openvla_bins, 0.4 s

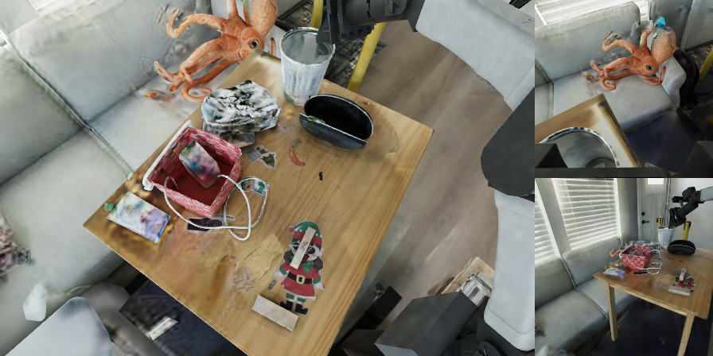R 131 -299 614, -46 -34 82, 86 -39 32, 44. Camera 545, 1 -45 -89

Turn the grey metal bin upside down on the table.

128 128 128 128 128 129 47
